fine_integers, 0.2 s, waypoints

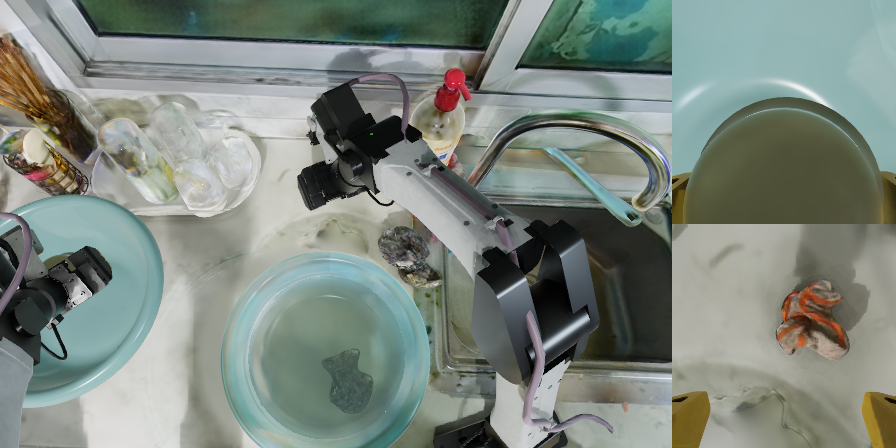R 463 -103 88, 33 14 -93, 15 -98 -10, 77. L 416 344 105, 54 11 -84, 31 -95 8, 85. Camera 140 0 754, 35 -12 -93, -29 -96 1
46312,-10309,8792,-29687,-1977,-5175,7707,41607,34380,10464,-29549,-4979,-8910,8457

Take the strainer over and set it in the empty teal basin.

47437,-11297,9304,-30474,-2696,-5664,7789,40806,35552,4505,-29169,-4430,-8134,4344
